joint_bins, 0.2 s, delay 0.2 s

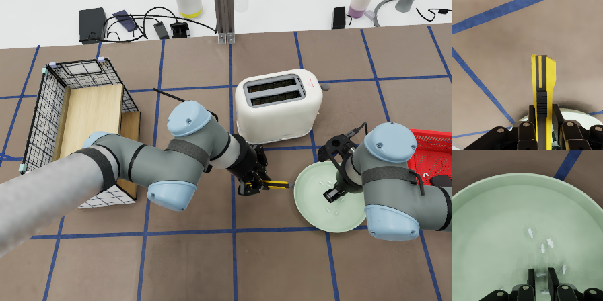R joints 83 -85 136 -143 -90 -39, 401 -282 22, 0 1 -100, 53 -85 0, 17. L joints -114 -110 -113 -45 58 -95, 415 -85 85, -16 -48 -87, 95 -32 0, 20. Camera 173 -23 799, 43 4 -90, -2 -100 -6

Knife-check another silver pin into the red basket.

128 128 128 128 128 129 0 128 128 128 128 128 128 0
